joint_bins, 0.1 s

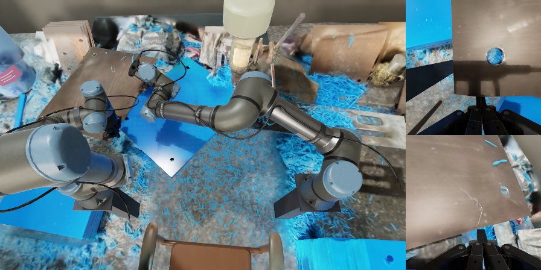R joints -24 -160 -41 -42 64 -6, 621 307 18, 59 21 -78, 76 -46 45, 1. L joints -75 -76 -150 -52 93 -59, 262 422 28, -11 4 -99, 95 -28 -12, 1. Camera -228 -15 1005, 45 2 -89, 1 -100 -2

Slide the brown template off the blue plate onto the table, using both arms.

128 128 128 128 128 128 0 128 127 128 128 128 129 0
